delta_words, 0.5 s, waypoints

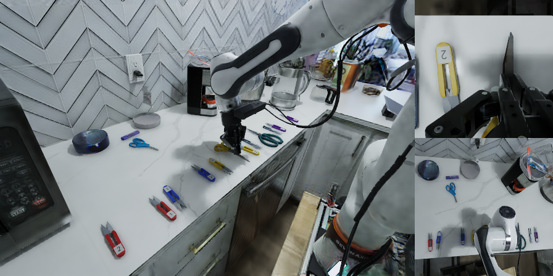R 137 445 620, 26 94 -24, -69 1 -72, 12. Camera 478, 3 53 85, 100 -5 0

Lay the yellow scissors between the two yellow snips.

R left 1 down 14 away 1 tipaway 0 open 18
